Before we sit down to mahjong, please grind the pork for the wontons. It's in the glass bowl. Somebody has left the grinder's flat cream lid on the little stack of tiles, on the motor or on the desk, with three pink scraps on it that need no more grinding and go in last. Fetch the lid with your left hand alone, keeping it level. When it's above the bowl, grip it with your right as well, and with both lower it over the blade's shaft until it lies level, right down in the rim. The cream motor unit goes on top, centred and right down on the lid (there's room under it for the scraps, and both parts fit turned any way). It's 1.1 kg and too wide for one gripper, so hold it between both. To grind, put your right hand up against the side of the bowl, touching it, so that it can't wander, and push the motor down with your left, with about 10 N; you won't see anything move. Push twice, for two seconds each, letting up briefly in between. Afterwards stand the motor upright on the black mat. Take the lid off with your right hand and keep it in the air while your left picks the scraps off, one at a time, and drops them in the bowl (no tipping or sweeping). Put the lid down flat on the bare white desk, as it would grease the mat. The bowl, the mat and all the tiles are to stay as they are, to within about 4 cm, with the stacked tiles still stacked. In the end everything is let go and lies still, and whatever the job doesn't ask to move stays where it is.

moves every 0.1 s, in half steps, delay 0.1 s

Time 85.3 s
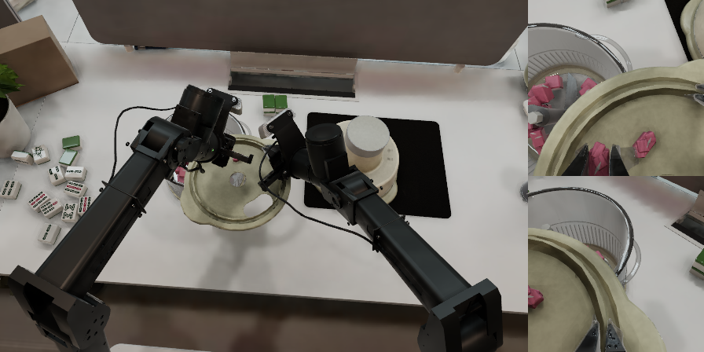C564 R505679354439553559571503570006 L483672350521585548592499461012

L460476508
L443480512
L439510512
L443532512502504502490
L457538513
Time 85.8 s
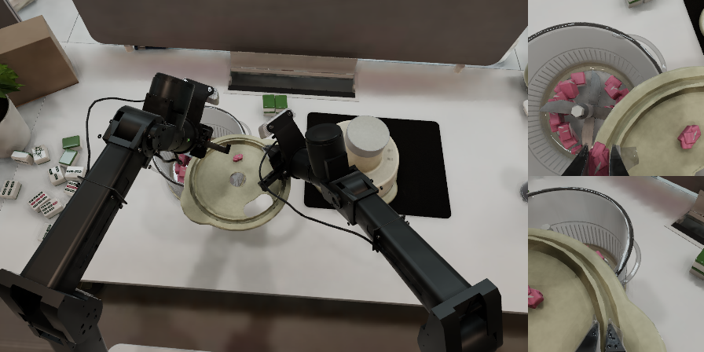C564 R505679354439553559571503570006 L472671353520586547593498463012

L459534517506504500490
L455534517506502500490
L453528517
L459518515506504500490
L473508512506504500490
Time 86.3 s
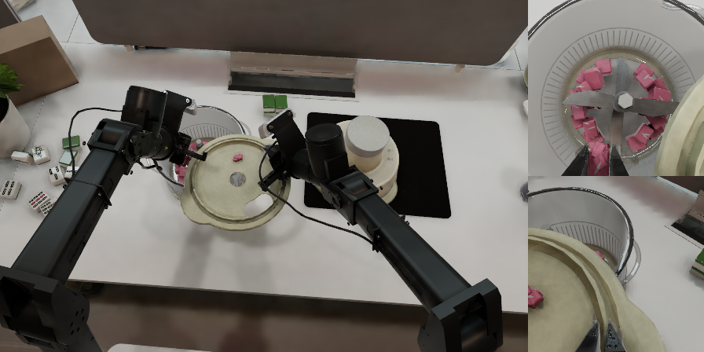C564 R505679354439553559571503570006 L459682356520586547593499463012

L481502509
L490498505504502500514
L498496502502504500513
L500496500502502500509
L500496500
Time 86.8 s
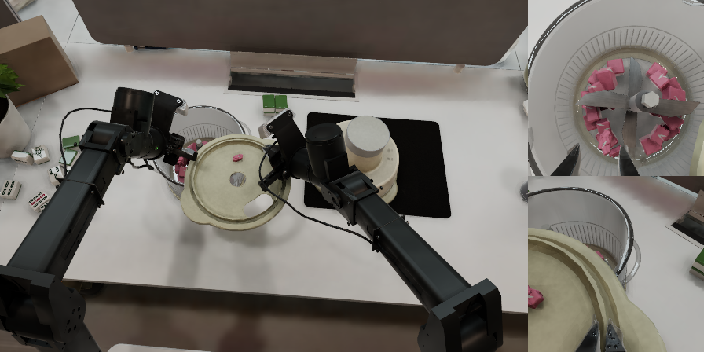C564 R505679354439553559571503570006 L456683357520585548592499462023

hold
hold
L508484498
L514472495
L522466493506510498500
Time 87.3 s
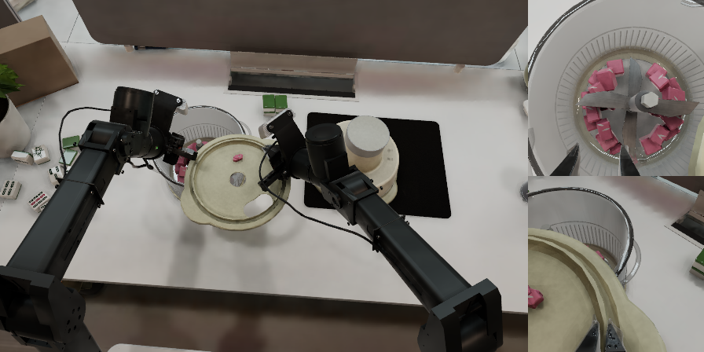C564 R505679354439553559571503570006 L457682357521585548592499461023

L523470491510518497500
L531472488514526493500
L539470488515532491500
L547470487517536489500
L551472487519538489500
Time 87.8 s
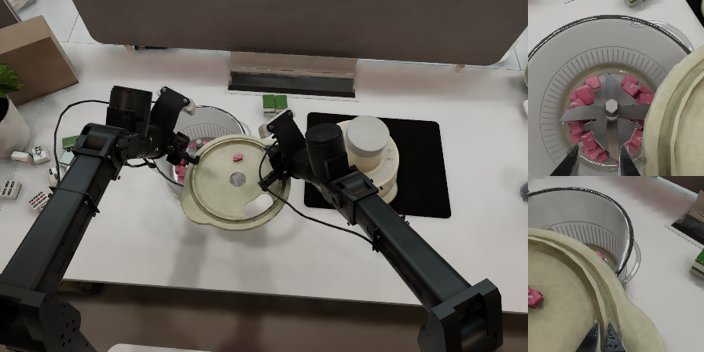C564 R505679354439553559571503570006 L463675354533579551584499446023

L555482485519538487500
L557486484517538487500
L557494484517538485500
L555498485517538485500
L536498492511526489500
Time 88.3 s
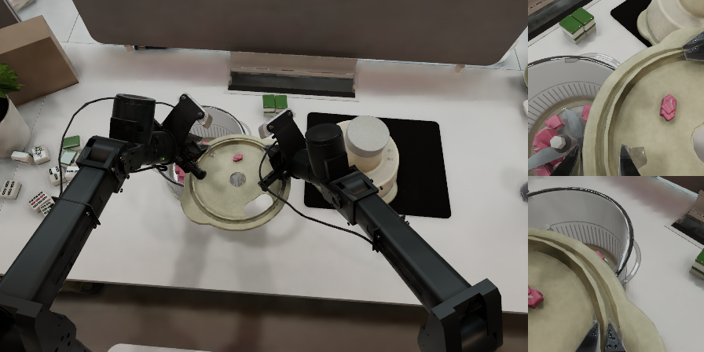C564 R505679354439553559571503570006 L476673350558567546563499422023

L534494492509524489500
L535496490509524489500
L535500490507524488500
L526502492503516492500
L520500495504512494500
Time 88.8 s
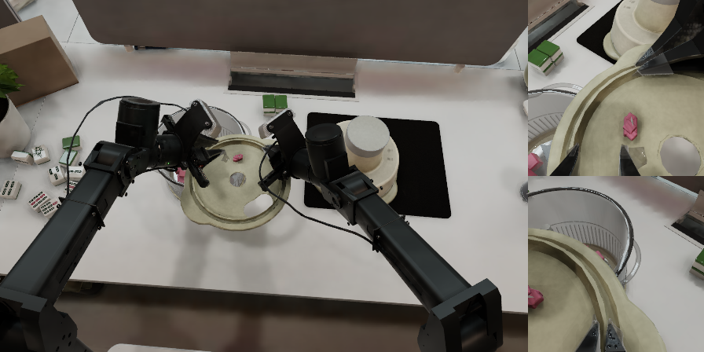C564 R505679354439553559571503570006 L482672348569560541551500414023

L520498495504512494500
L522498493504514494500
L522498493502514494500
L520498493502514494500
L520496495503514492500
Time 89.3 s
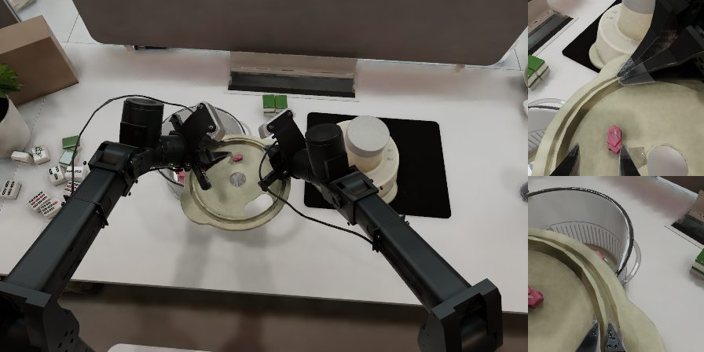C564 R505679354439553559571503570006 L486671347575556535542500409023

L516496495504510494500
L510496497502506496500
L506500498
L506502498
L504502500
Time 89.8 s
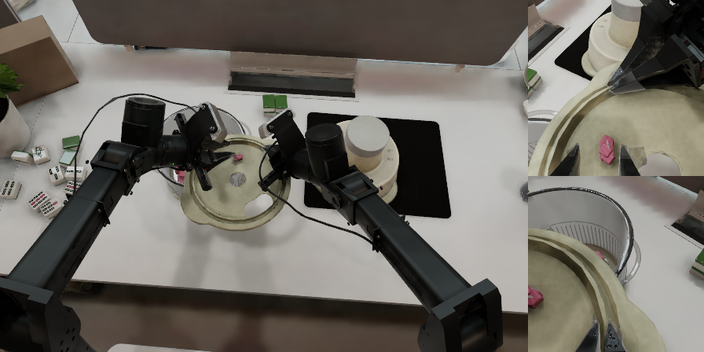C564 R505679354439553559571503570006 L487671346578553533539500408023

L504502500
hold
hold
hold
L508508503
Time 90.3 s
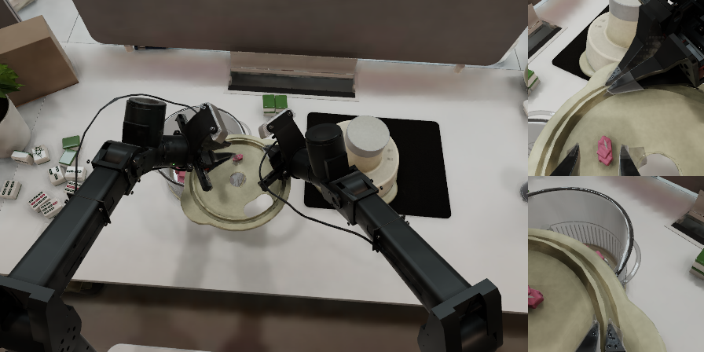C564 R505679354439553559571503570006 L488671346578553532538499408023

L516518507
L518528507
L517534509
L509532509
L504528508
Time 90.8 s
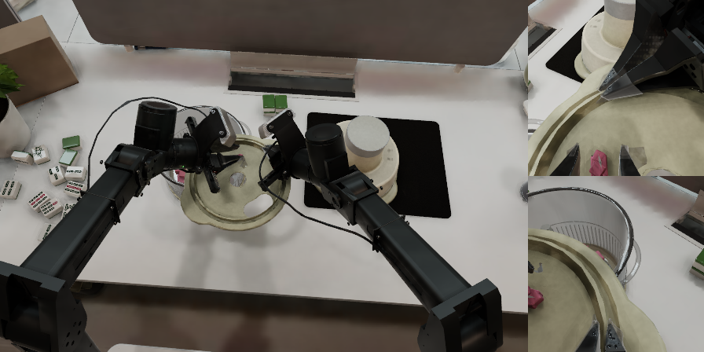C564 R505679354439553559571503570006 L492676347579552531537500407023

L500522506
L498518504
L496514504500496502484
L496508504500498502484
L496506504498498502492
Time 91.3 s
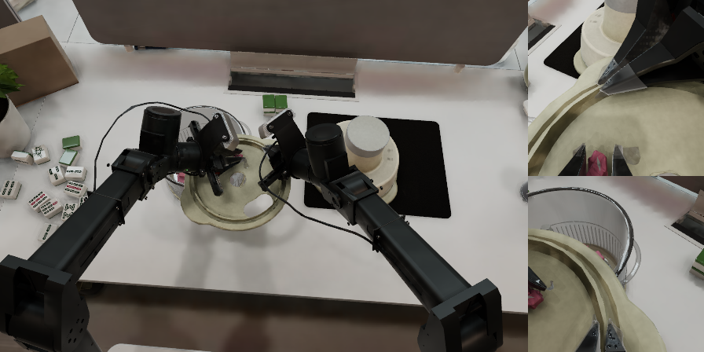C564 R505679354439553559571503570006 L492679347579552532537500407013

L496506502
L496506500
L496506500
L498496500
L498486500
L498476500
